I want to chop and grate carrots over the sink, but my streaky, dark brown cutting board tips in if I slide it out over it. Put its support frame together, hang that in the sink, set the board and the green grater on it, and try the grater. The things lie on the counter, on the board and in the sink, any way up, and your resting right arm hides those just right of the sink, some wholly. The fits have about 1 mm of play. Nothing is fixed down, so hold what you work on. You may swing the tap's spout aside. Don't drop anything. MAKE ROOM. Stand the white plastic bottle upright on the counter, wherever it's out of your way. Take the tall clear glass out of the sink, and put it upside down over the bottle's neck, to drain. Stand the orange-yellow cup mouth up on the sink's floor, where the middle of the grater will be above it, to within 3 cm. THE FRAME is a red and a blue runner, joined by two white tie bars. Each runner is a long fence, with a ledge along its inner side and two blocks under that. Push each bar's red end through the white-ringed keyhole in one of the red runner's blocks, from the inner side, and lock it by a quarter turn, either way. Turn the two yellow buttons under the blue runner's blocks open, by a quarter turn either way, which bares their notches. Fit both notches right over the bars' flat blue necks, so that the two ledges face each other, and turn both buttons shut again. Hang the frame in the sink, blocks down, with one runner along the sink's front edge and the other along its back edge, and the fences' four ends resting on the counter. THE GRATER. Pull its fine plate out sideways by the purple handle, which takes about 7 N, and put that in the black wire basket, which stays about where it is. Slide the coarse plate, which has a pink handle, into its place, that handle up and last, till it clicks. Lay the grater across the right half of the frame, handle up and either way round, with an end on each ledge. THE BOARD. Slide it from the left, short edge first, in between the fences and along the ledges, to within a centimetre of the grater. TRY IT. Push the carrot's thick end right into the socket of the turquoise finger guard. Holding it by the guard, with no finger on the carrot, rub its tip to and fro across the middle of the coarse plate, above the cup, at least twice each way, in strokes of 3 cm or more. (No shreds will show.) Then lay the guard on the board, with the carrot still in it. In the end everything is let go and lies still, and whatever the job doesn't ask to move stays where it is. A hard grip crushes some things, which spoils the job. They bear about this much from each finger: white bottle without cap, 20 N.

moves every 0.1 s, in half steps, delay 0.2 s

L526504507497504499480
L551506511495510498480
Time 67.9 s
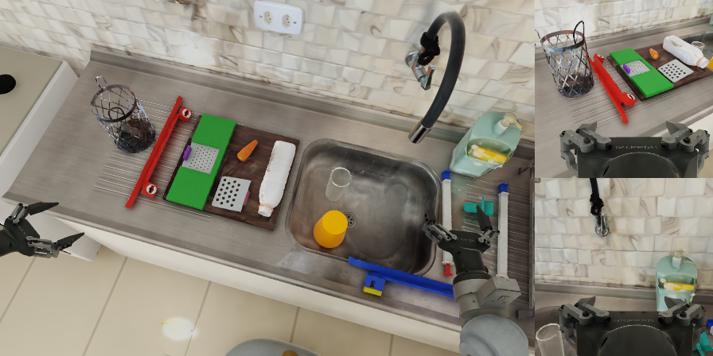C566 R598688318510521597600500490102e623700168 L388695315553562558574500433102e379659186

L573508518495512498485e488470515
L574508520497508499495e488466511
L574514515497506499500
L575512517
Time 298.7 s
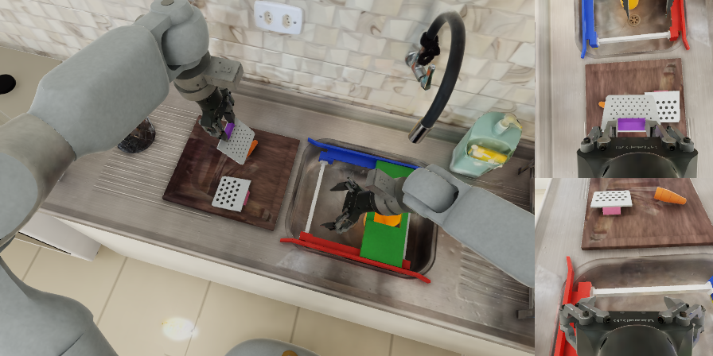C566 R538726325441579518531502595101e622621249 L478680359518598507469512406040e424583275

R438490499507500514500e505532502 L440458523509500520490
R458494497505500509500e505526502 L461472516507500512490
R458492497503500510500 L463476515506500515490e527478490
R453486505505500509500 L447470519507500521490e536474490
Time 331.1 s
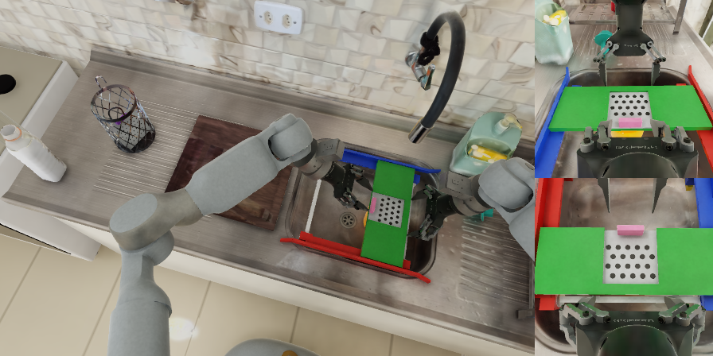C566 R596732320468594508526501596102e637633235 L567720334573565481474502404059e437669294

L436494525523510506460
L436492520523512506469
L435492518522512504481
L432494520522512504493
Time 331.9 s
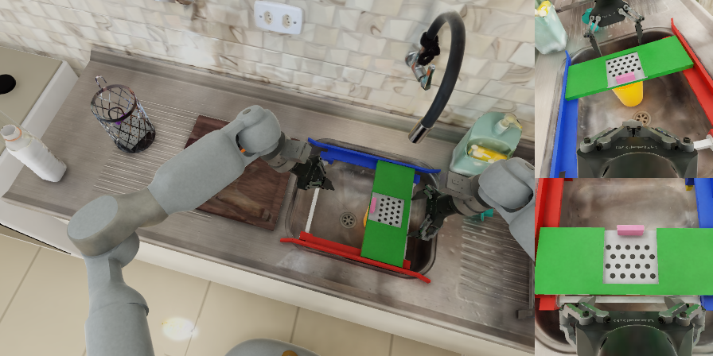C566 R596732320468594508526501596102e637633235 L544720341566574491461524411000e422663291

L434492521525512505500
L436494520522512504500
L434494521522512504500
L432494522523510506500
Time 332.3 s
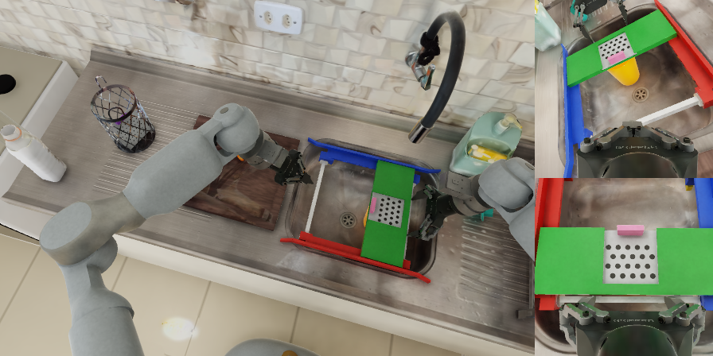C566 R596732320468594508526501596102e637633235 L529718345563578499452538421000e412660286

L434494521523510506500
L436494520523512506500e464500469
L434496521523512506500e464504467
L435496518522512504500
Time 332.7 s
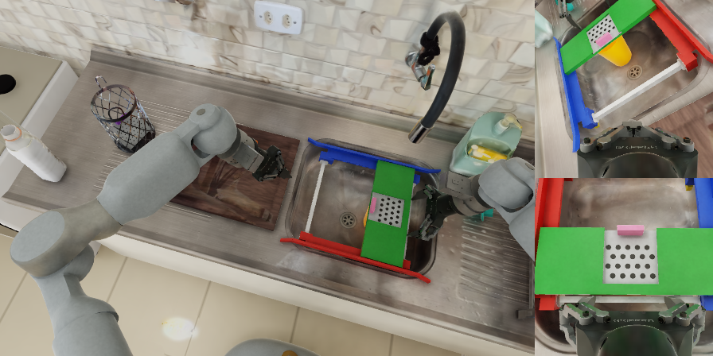C566 R596732320468594508526501596102e637633235 L515718350560580507444548432000e404657281

L434494521524512503500
L434496521522510504500
L434496521523510506500
L434496521523512506500
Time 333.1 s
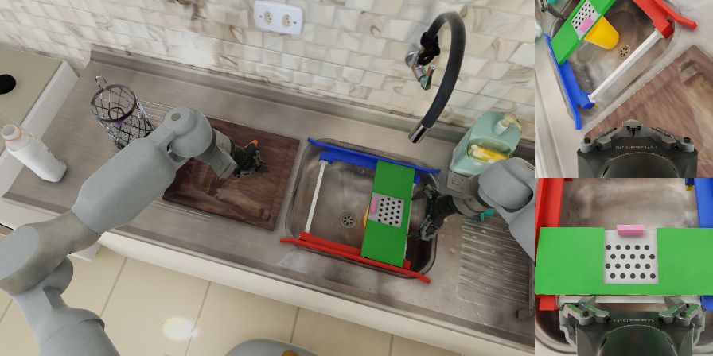C566 R596732320468594508526501596102e637633235 L501717354558580516437556446000e396656274

L434496521522512504500
L432498522523510506500e471498463
L430500521523510506500e472498460
L436498520522510504500
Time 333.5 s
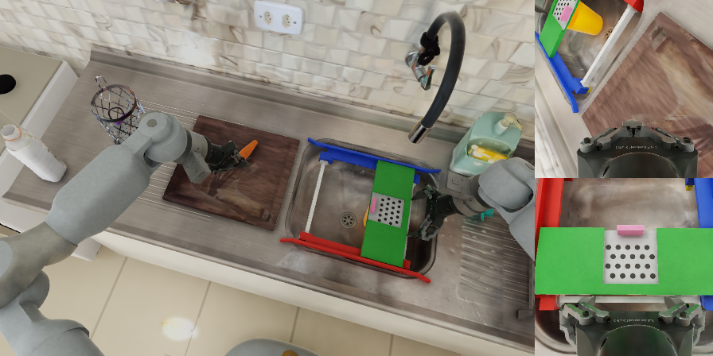C566 R596732320468594508526501596102e637633235 L487717358556579525431561461000e389653267

L432500522522510507500
L432500522522510507500
L432502522523510506500
L429504524523510506500
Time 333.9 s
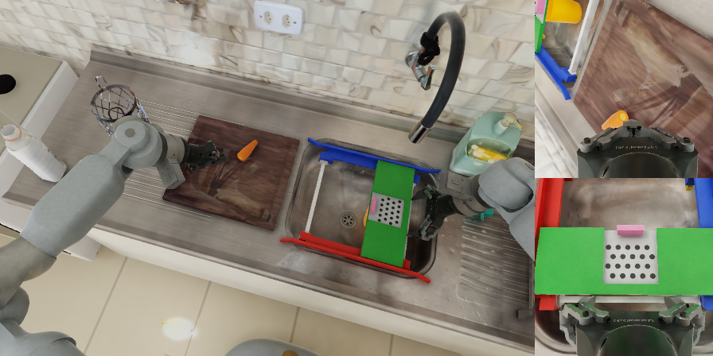C566 R596732320468594508526501596102e637633235 L474717362555577533426563477000e384651259

L430506521522510507500
L431508523522508507500
L430510521522510507500
L431516519519510506500
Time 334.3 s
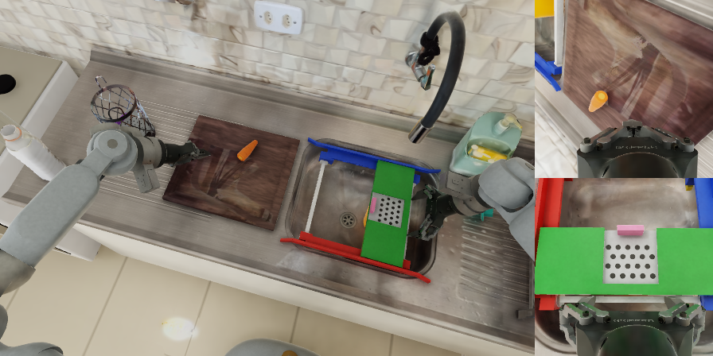C566 R596732320468594508526501596102e637633235 L460718366554573542422562494000e380647253

L437514517516506505500
L454510515512504505500
L464508512509504504500
L469508510510504502500
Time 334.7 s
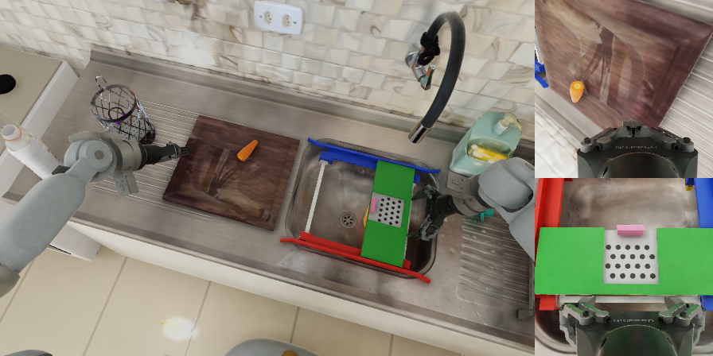C566 R596732320468594508526501596102e637633235 L448720370554569548419559508000e378645249

L468510508508502503500
L474508507506502503500
L481504508506502503500
L482506505
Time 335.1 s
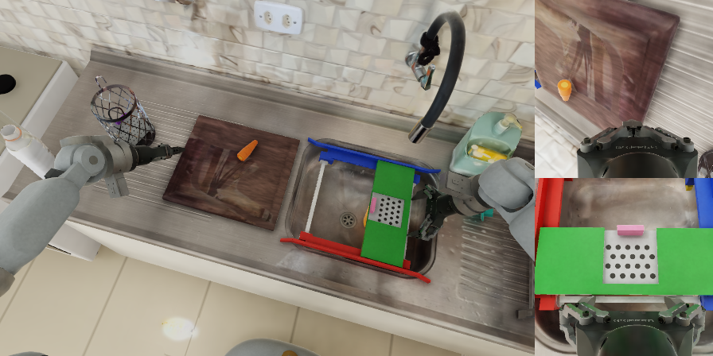C566 R596732320468594508526501596102e637633235 L443722371555566551419556514000e377644248

L484504504503500501500
L485504506505502502500
L485504506
L486504503503500501500
